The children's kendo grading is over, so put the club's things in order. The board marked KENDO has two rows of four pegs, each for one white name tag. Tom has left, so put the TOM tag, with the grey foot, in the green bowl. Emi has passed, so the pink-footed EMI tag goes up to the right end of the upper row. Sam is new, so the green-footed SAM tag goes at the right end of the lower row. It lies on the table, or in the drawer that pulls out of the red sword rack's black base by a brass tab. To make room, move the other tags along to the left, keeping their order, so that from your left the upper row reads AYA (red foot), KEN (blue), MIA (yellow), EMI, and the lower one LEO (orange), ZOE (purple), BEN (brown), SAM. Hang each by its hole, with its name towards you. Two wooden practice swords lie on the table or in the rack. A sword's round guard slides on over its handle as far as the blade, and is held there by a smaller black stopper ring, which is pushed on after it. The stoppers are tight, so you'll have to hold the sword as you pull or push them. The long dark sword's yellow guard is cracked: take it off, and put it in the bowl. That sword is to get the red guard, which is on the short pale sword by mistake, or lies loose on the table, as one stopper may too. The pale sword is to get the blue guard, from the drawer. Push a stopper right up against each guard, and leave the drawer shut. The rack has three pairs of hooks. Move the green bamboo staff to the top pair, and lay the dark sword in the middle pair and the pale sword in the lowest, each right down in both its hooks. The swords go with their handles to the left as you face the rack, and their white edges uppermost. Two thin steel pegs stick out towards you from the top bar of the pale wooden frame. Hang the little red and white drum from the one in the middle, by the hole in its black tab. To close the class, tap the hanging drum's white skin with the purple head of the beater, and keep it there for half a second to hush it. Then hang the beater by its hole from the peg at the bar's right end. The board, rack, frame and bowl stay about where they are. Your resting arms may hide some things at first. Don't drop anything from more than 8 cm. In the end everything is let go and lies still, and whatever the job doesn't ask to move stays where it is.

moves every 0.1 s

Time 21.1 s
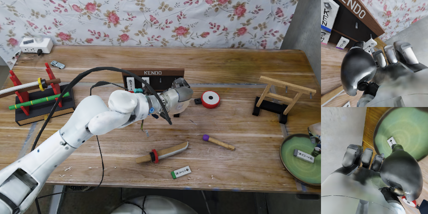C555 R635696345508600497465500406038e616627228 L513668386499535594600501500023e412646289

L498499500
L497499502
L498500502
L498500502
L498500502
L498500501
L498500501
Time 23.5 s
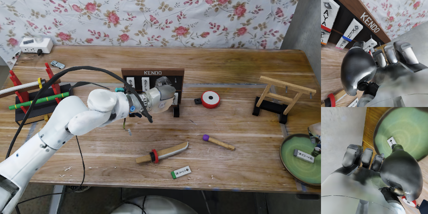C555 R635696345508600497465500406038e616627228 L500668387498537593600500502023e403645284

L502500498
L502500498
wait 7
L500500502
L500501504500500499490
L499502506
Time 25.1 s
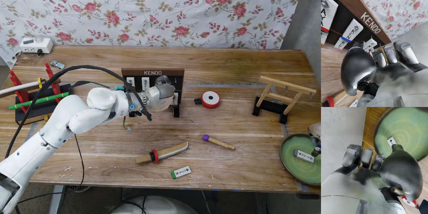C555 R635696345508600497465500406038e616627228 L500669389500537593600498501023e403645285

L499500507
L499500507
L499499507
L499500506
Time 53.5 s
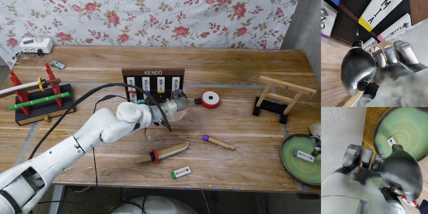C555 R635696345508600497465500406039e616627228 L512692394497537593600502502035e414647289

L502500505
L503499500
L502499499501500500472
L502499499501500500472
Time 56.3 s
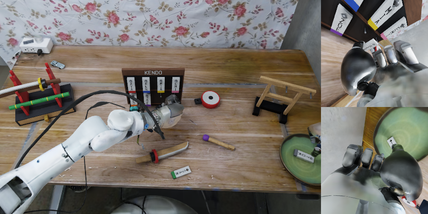C555 R635696345508600497465500406039e616627228 L506691387497536593600501503023e407648284

L490499500
L491498499
L490498500
L492498500499500499490
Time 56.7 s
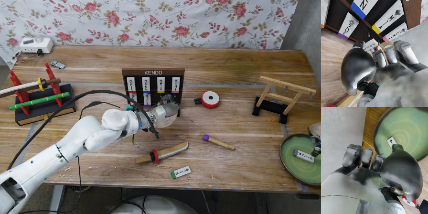C555 R635696345508600497465500406039e616627228 L503691387497537593600501503023e404647283

L493498500
L493498500
L493498500
L495499499
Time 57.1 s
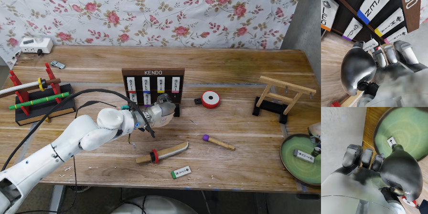C555 R635696345508600497465500406039e616627228 L500690387497537593600500503023e402646282

L498499500
hold
L502499499
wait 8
L500501502499500497490
L501503504499500494490
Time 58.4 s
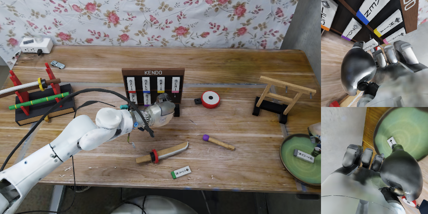C555 R635696345508600497465500406039e616627228 L500690387499537593600498502023e402646282

L498505506498499494490
L498508505497499494490
L498504506499499496490
L497504506
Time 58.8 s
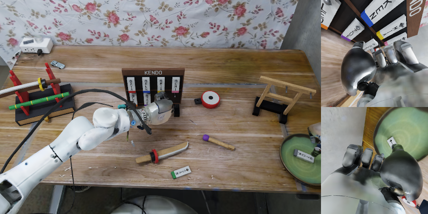C555 R635696345508600497465500406039e616627228 L500691389501539592599490503023e402647281

L499503505
L499502506
L499500507
L499501507
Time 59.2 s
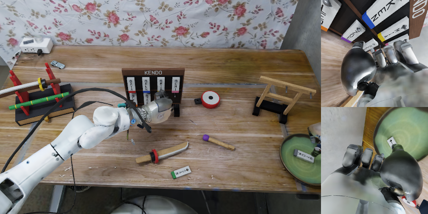C555 R635696345508600497465500406039e616627228 L500692391501539592599490503023e403647281

L500501504
L500500502
hold
hold
L499500503
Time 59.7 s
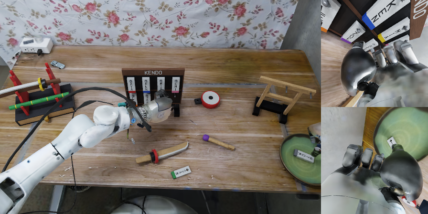C555 R635696345508600497465500406039e616627228 L500692392501539592599490503023e404647282

L499501506
L500501507
L500501508
L500500505
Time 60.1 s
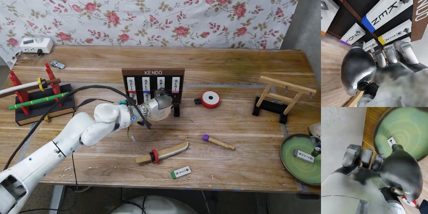C555 R635696345508600497465500406039e616627228 L500692394501539592599490503023e405647283

L499500502
hold
hold
R486502498500497501500 L499501500500500501518
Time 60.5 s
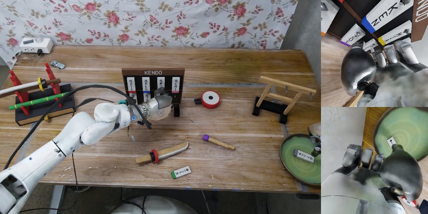C555 R634696345508600497465500406039e615627227 L500692395501539592599490503024e405647283

R471503496500495503500 L499501500500500501518
R462504495500494504500 L500500500500500500512
R462504494500494504500
R462505494500493503500 L499499487
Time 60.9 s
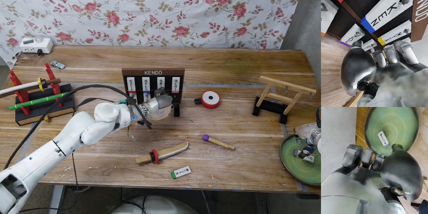C555 R621696343504600498473499404039e614628225 L500691394501539592599490503035e404647283

R462506494499493503500 L499498474
R462506494499493504500 L496495466498499499500
R462505494500494504500 L491492466497497498500
R462505494500494503500 L484483472497494497500
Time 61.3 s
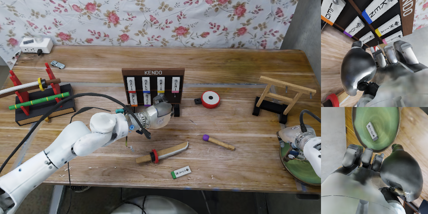C555 R609698342500600498480498402039e614628223 L499689384500540591599489505035e399647277

R462505494500493503500 L480480476497493496500
R462505495500493504500 L478477479497492496500
R462505494500494504500 L477478480496492496500
R462505494500494504500 L475479481495491495496
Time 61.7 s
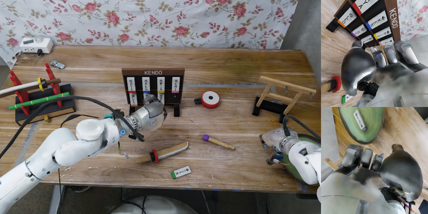C555 R593699339495600498490497401039e613630222 L491679374492546588597482518035e392646267

R462504495500493503500 L472479484495490495500
R462504495500493503500 L469482487495489494500
R462504496500493503500 L467484490495489493500e481489480
R462503496500494504500 L464489494494488493500e482488481
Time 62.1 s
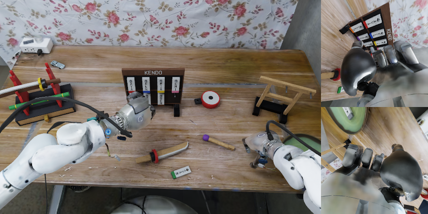C555 R578701337491600497499497400039e612631223 L480671369484554583591475534034e386644259

R462503496500494504500 L461491497493487494500
R462503496500493503505 L461493501493486494500
R462503496500493503505 L461494504494487493500
R462503497500493503500 L462496506494487493500
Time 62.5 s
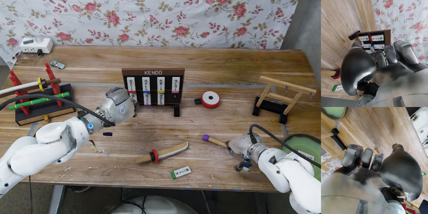C555 R566702335488599495507496400042e612633224 L468668369477562575582470550034e382641254

R462503497501494504500 L460498506493486493500
R462502497501494504500 L460498506493486493500
R461502495500493504500 L460497506494487493500
R461502496500493503500 L460497507494487493500
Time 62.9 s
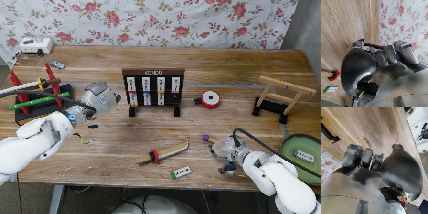C555 R550704333483598494517497401042e610636228 L451666371472573563566467568034e380639249

R462502497501493503500 L460497507493486493500
R461502497500493504500 L460496507493486493500
R462503496500494504500 L461495507494487493500e496495495
R462502497501494503500 L461496507494486493500
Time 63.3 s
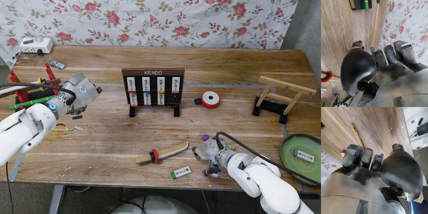C555 R536705331480598493526498403042e608640232 L437665373470581550548468582034e379638247

R461502496500493504500 L460497506493486493500
R460502496500493504500 L461496506493487492500
R462502497500494504500 L461494507494487492500
R476502498500496502500 L461494508494486493500
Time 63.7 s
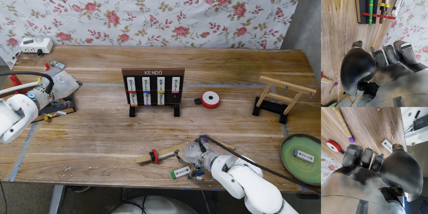C555 R521706329476597491534499406042e604645235 L422664375471589536529472592034e378637246

R491500501 L461495508494486493500
L462494509494487492500
L462494509494487492500
L462495511494486493500
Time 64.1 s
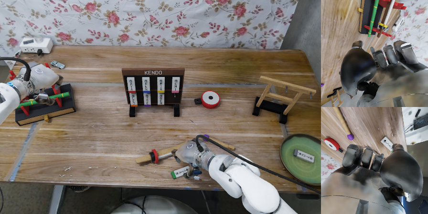C555 R520706329476597491535500406042e604645236 L407663377475594522509479597034e378637249

L463497513495487493500
L465501516495488493500
L466504518495488493500
L469507520495489493500e500493521
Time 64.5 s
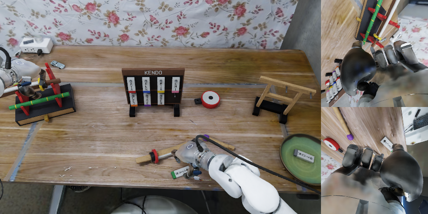C555 R520706329476597491535500406042e604646236 L395663382481597513493486599034e378636254

L472509522495490494500e500492522
L473512524495492495500
L476513525496492495500
L479512524497493496500
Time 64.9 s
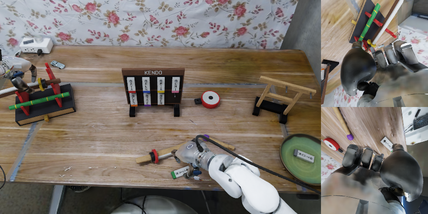C555 R520706329476597491535500406042e604646236 L383669391488599503478494597034e379633264

L484510521498494496500
L487508518498496497500
L493504511499498498500
L495503509499498498500
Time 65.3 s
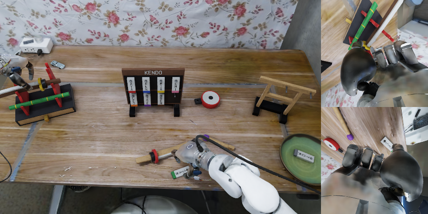C555 R520706329476597491535500406042e604646236 L378672397491600500473497596034e381632271

L494504509
L494505508499498499500
L495504507499498499500
L496504506499498499500
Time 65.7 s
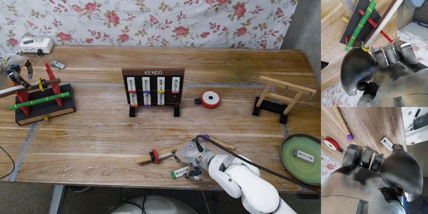C555 R520706329476597491535500406042e604646236 L376674399493600499471499596034e382632274

L496504506499498499500
L497503506
L496503506500498498500
L498502504
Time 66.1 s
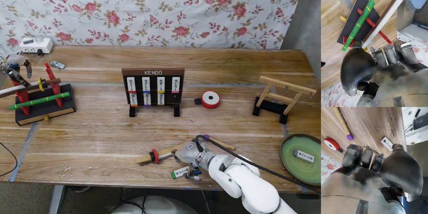C555 R520706329476597491535500406042e604646236 L374675401494600498468500595034e383631276

hold
hold
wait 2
R500508500
R499515500
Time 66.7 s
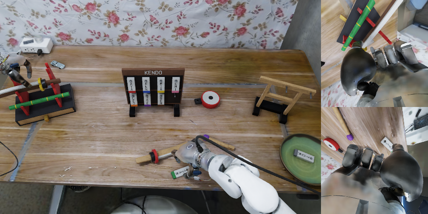C555 R520708329476597491535500406042e603646236 L374675401495600498468500595034e383631277

R499517499500499500500
R499510499
R500507500
R500507500
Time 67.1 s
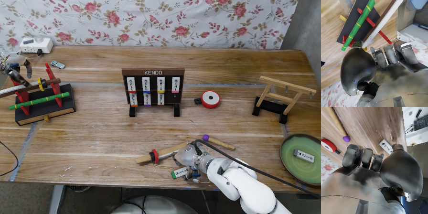C555 R520712329476597491535500406042e603646236 L374675401495600498468500595034e383631277

R499508500
R499508500500499501500
R499508500
R500508500
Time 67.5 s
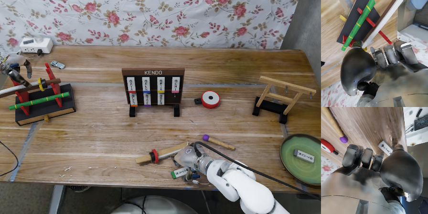C555 R520715329475597491536500407042e602647236 L374675401495600498468500595034e383631277

R500506500
R500502500500500500464
R500502500500500500464
R500501500500500500487
